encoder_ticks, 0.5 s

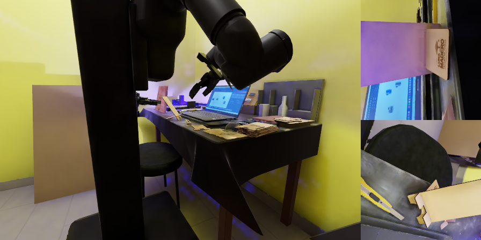R joints -16 -36 48 -144 13 50 71, 214 67 158, -19 69 -70, 93 35 9, 108. L joints 69 31 15 -89 -132 60 51, 116 374 110, 86 -49 -14, 50 87 0, 108. Camera -208 -630 198, 42 89 -20, 91 -43 0
1869,1636,2593,409,2198,2617,2861,108,2838,2404,2217,1032,547,2728,2633,108

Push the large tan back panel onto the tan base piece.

done
